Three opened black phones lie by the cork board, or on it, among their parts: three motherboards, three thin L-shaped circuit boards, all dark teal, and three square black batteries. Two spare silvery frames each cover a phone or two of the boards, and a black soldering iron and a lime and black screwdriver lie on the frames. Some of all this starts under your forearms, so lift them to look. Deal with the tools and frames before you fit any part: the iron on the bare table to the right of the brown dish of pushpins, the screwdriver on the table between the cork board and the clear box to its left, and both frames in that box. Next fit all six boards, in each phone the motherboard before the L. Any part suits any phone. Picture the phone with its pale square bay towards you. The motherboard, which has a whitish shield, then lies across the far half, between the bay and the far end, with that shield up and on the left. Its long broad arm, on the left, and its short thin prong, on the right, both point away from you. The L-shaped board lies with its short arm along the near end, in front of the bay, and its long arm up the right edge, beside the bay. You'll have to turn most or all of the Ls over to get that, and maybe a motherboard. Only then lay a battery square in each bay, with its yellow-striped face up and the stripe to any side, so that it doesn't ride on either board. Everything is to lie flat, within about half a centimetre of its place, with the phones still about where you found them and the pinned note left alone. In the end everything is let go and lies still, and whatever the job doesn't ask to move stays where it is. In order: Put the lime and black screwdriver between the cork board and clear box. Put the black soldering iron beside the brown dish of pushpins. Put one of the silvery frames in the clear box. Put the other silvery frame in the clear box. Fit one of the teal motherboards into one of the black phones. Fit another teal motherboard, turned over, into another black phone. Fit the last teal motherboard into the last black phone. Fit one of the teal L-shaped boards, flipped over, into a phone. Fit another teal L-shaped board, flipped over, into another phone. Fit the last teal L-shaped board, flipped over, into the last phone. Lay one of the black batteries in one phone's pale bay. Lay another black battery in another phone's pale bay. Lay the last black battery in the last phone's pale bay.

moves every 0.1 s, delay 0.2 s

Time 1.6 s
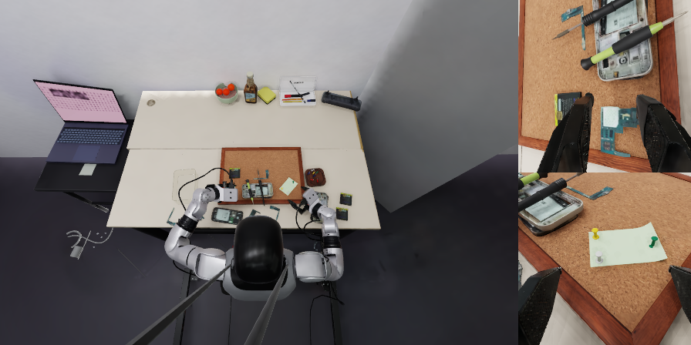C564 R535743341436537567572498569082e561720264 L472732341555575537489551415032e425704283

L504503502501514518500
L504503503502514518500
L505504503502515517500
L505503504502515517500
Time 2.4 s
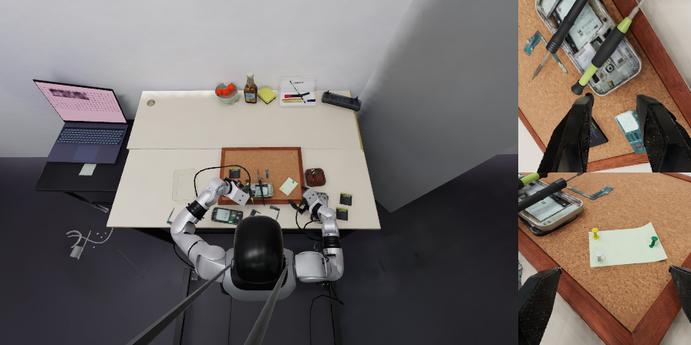C564 R535743341436537567572498569082e561720264 L477735341533592524439539431032e432699295

L504502504502514517500
L505502505503515517500e513483517
L505501506503515517500e513481517
L505503505502515517500
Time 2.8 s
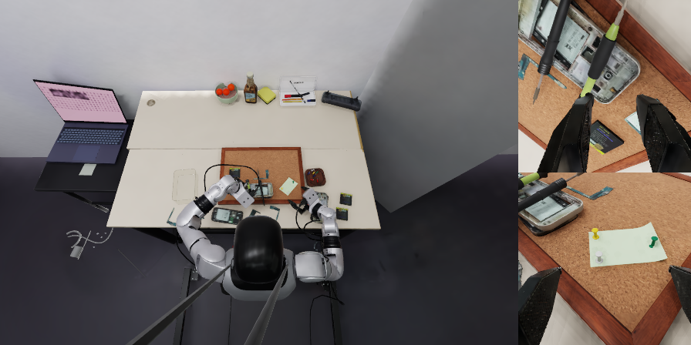C564 R535743341436537567572498569082e561720264 L480736341518596521420527446032e437695301

L505504503501513516500
L505502504502513516500
L502498506503509512500
L502498507503509511500e512483510
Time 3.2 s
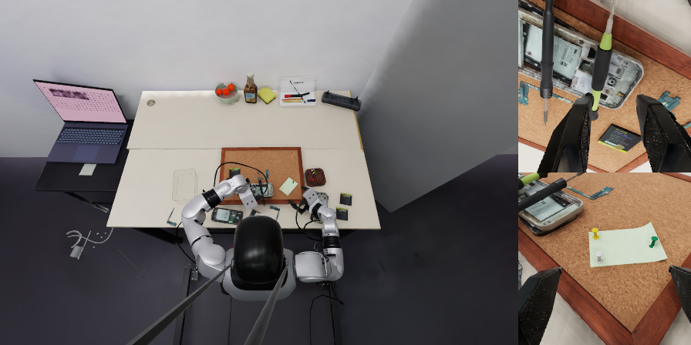C564 R535743341436537567572498569082e561720264 L483738341505598520408512463032e442691305

L503497507503510512500e514481510
L503499505502507509500
L503501502500504505500
L501497505501503504500
